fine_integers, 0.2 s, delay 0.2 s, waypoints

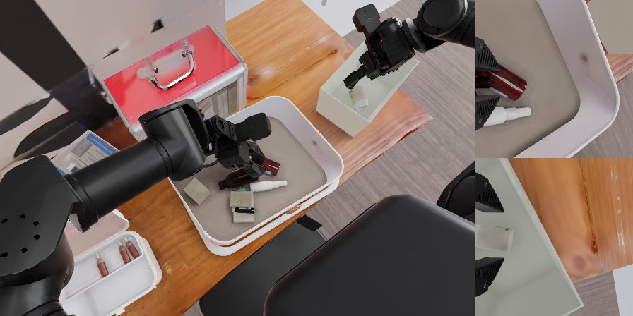R 355 -559 107, 14 -24 -96, -27 -94 20, 62. L 325 -141 103, -24 -43 -87, -88 48 1, 33. Camera 164 53 821, 27 -20 -94, -59 -81 0
35483,-55929,10713,28804,-3822,2528,6223,32496,-14070,10274,13590,-22995,3533,3342

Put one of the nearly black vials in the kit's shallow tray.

35419,-55906,11500,28854,-3814,2552,6352,32543,-14202,10217,13630,-22937,3575,2748
